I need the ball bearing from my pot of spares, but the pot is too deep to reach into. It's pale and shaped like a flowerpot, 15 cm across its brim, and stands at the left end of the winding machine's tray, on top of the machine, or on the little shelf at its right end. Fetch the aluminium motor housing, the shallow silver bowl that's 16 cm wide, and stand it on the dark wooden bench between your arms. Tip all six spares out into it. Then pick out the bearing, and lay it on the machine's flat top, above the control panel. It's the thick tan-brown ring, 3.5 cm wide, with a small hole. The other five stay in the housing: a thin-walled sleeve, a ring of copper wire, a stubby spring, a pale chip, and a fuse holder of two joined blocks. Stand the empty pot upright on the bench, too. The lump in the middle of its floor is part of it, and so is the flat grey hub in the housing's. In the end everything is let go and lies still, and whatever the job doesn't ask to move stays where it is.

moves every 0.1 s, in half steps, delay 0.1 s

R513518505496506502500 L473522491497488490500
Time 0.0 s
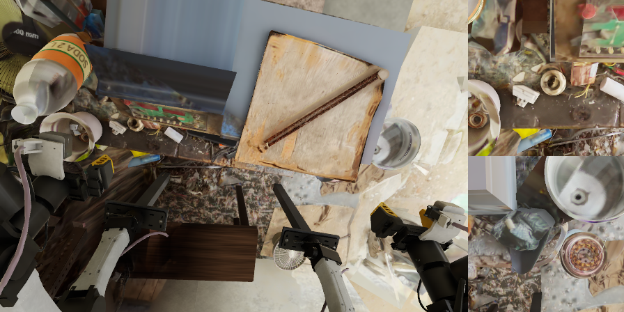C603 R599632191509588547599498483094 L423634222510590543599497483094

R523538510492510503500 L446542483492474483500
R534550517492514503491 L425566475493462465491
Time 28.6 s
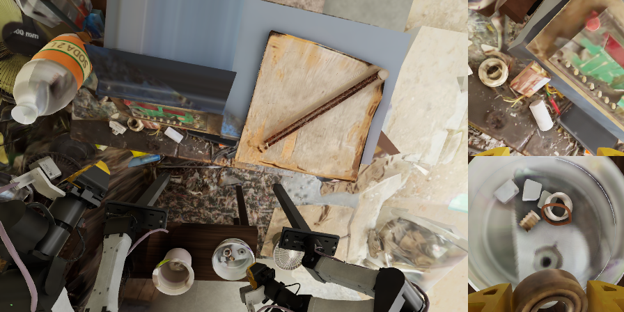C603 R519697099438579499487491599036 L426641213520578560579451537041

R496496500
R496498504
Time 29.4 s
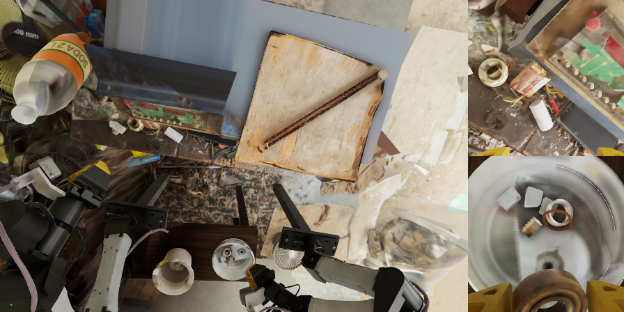C603 R518696099437578500489491599036 L426641213520578560579451537041

R473470517498508502490
R447438533494516503490
R429410553494520503490
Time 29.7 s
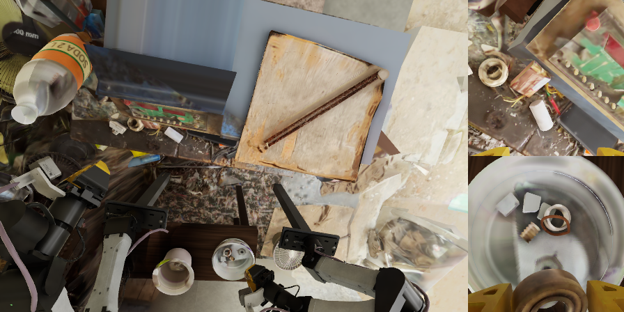C603 R516694101436577501492492599036 L426641213520578560579451537041

R428402563496516500490
R433402571498512496490
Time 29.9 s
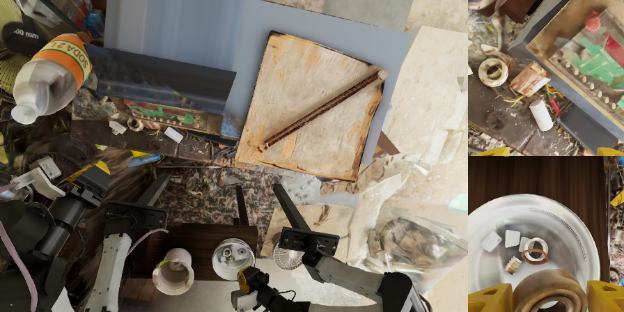C603 R509684106434575506502494600036 L426641213520578560579451537041

R437406574497510494490
R441408580496508496490
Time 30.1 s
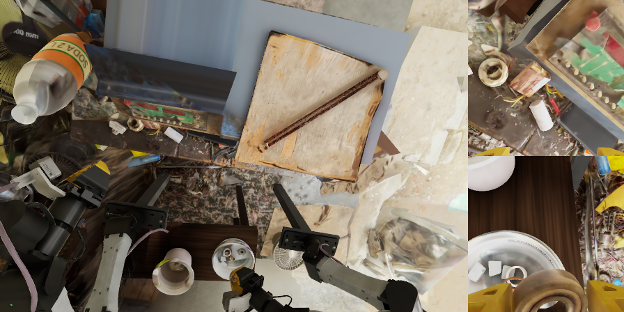C603 R502675114435575511510494599036 L426641213520578560579451537041

R446410582496508496490
R450414589496506496490
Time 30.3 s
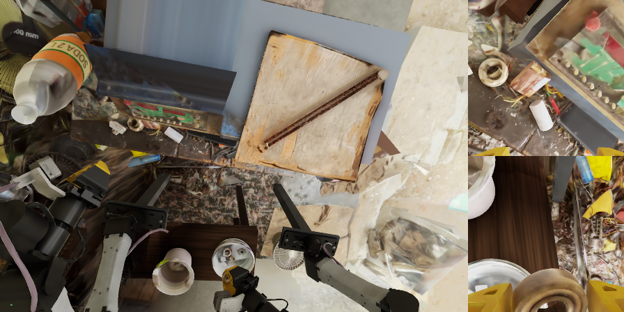C603 R497666122435575515517495598036 L426641213520578560579451537041

R453418591494506499490
R457426599494508499490
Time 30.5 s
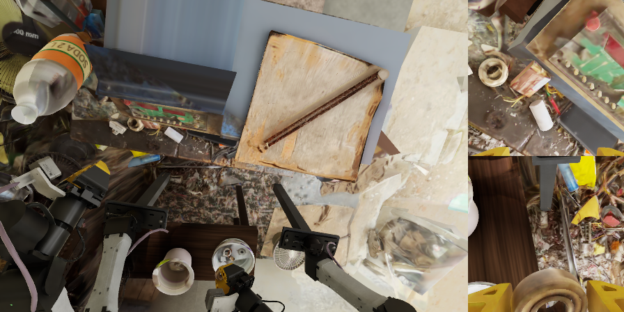C603 R492657131436575519524496597036 L426641213520578560579451537041

R460430602494510501490
R460440610496512502490
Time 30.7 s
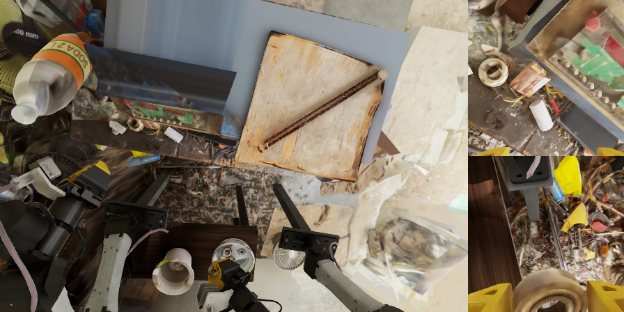C603 R488650141437574523530496595036 L426641213520578560579451537041

R463446616496512504490
R470456622496514504490
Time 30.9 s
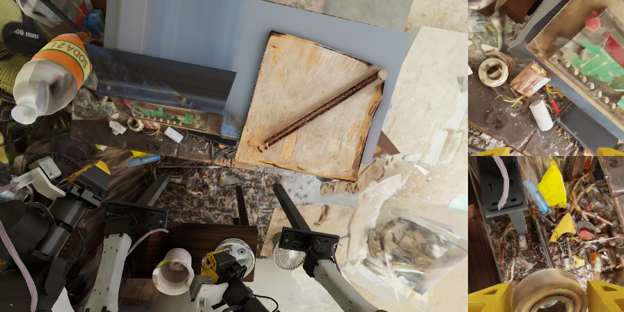C603 R485643152437572528537497593036 L426641213520578560579451537041

R474464625496516504490
R479472631498518504490
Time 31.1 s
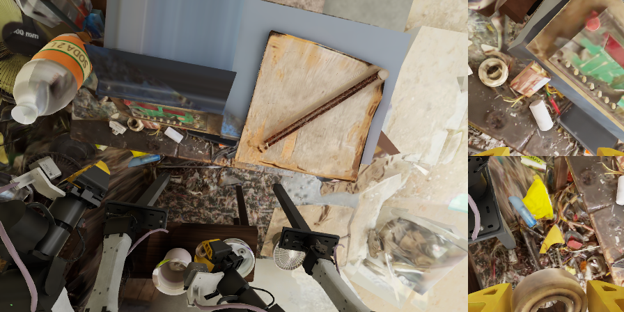C603 R482638164437571533545497589036 L426641213520578560579451537041

R483480634501518506490
R489488640501520508490
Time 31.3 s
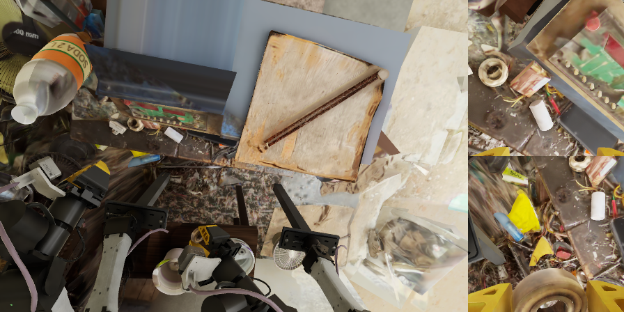C603 R480635176439569539552498585036 L426641213520578560579451537041

R492490643503520510490
R500490647505520510490
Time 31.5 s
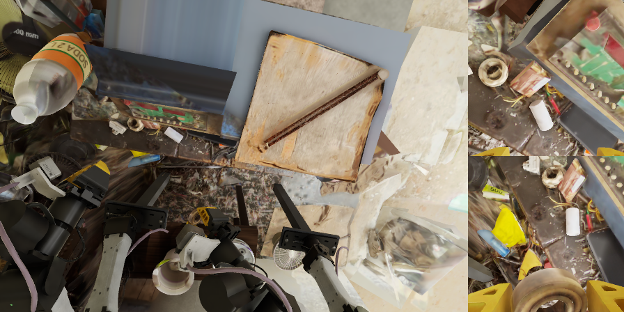C603 R480633189441566545559498581036 L426641213520578560579451537041

R506492648505522510490
R518494647505522510490
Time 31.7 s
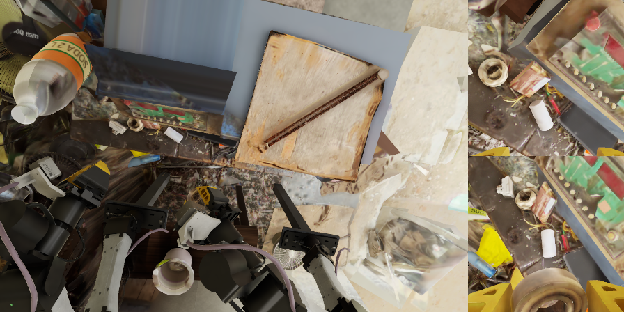C603 R480631202443563552566498575036 L426641213520578560579451537041

R524494648507520509490
R534496645507520509490
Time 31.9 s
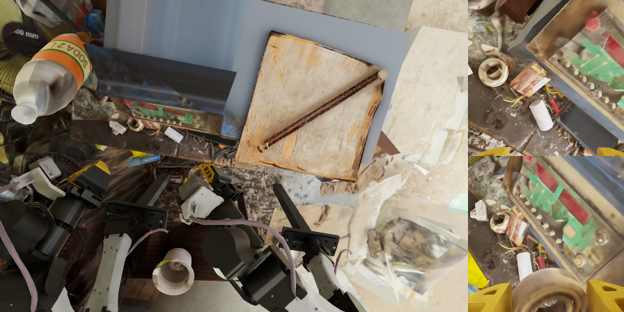C603 R482629216445560559572498569036 L426641213520578560579451537041

R536498643507520509490
R529510630503514506490
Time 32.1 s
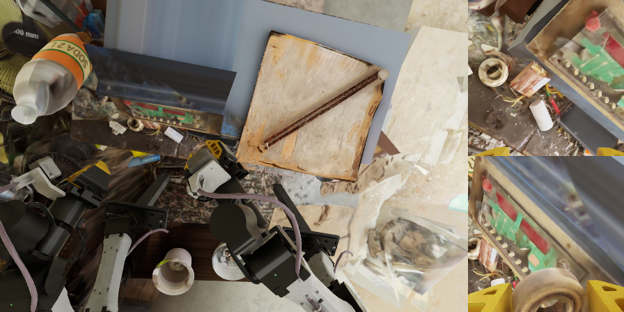C603 R485628229449556565578498563036 L426641213520578560579451537041

R518520619500510504490
R495544595494504499490
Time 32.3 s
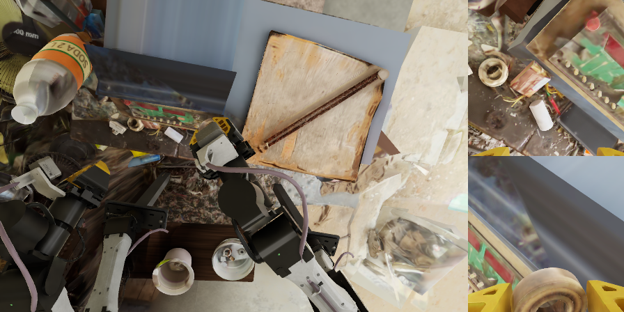C603 R488627240452552570582498557036 L426641213520578560579451537041

R479564572487498493490
R473574549485494491490
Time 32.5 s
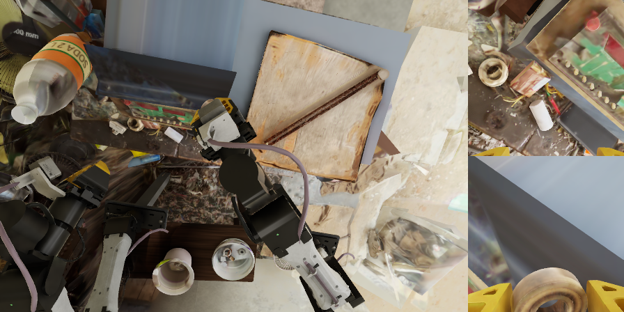C603 R488629248454553572584498555036 L426641213520578560579451537041

R475572537485494493490
R482554518489492495490
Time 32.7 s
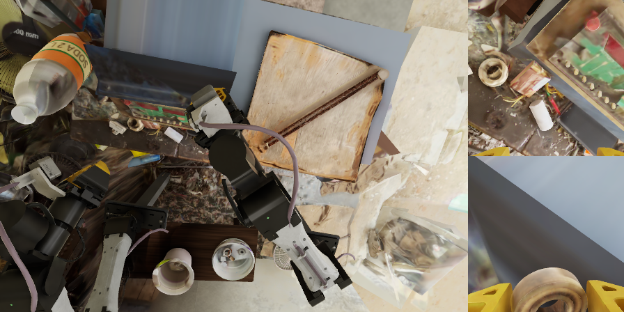C603 R486634252456557570584498554036 L426641213520578560579451537041

R482536506494492499490
R488524497494492499490
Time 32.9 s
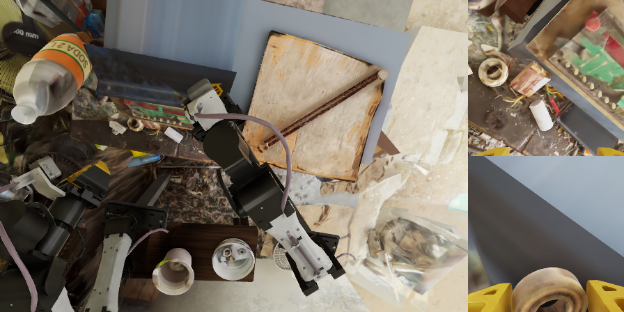C603 R484637254457558569584498555036 L426641213520578560579451537041

R490520497494492499490
R492520499494492499490
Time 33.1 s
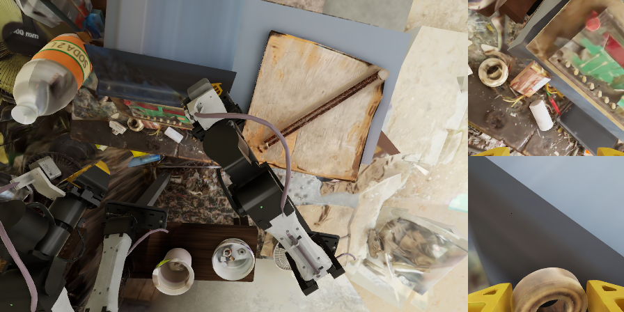C603 R484637254457558569584498555036 L426641213520578560579451537041

R492524499494492499490
R492530499494492499490
